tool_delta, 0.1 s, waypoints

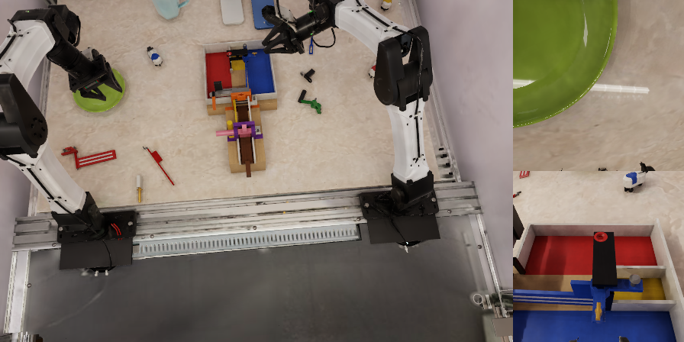R 27 801 585, -87 47 -16, -12 12 99, 24. L -396 825 460, 30 95 -10, 89 -24 38, 48. Camera 912, 0 96 28, 100 0 0

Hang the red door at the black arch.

R495501502500499501501 L462437487513494503501
